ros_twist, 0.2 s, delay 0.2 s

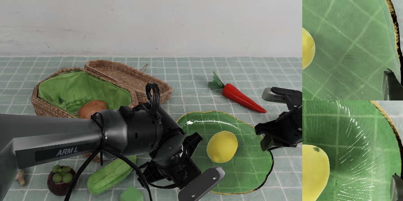R 388 -261 47, 25 23 -94, 7 -97 -21, 7. L 317 -37 52, 32 -22 -92, -49 80 -35, 6. Camera 13 23 526, 74 -1 -67, -1 -100 1

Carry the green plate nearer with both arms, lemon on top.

right_twist: {linear: {x: 0.000, y: -0.001, z: -0.025}, angular: {x: 0.00, y: 0.00, z: 0.00}}
right_gripper: {position: 0.000}
left_twist: {linear: {x: 0.001, y: -0.001, z: -0.026}, angular: {x: 0.00, y: 0.00, z: 0.00}}
left_gripper: {position: 0.000}
